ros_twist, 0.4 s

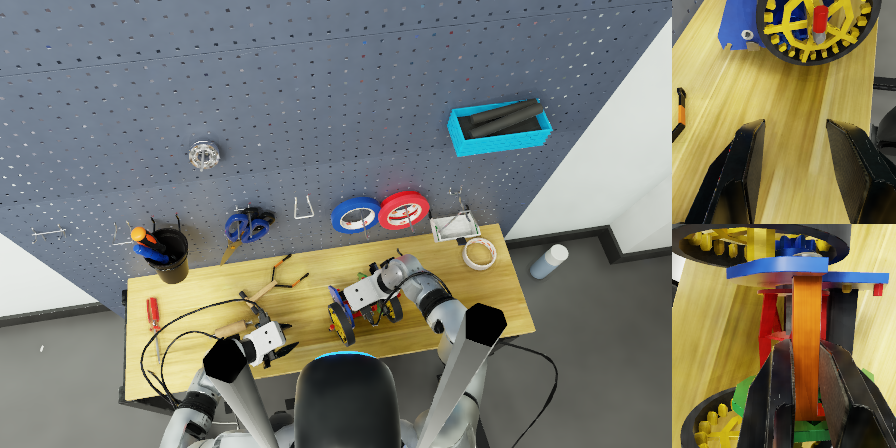R 308 -64 108, -6 44 -90, 90 42 14, 13. L 238 96 98, 37 -75 -55, -92 -37 -11, 35. Camera 6 17 1128, 43 -3 -90, -4 -100 1

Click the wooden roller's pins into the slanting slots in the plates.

right_twist: {linear: {x: 0.000, y: 0.000, z: 0.000}, angular: {x: 0.00, y: 0.00, z: 0.00}}
right_gripper: {position: 0.000}
left_twist: {linear: {x: 0.013, y: 0.118, z: -0.018}, angular: {x: 0.48, y: 0.07, z: 0.00}}
left_gripper: {position: 0.042}
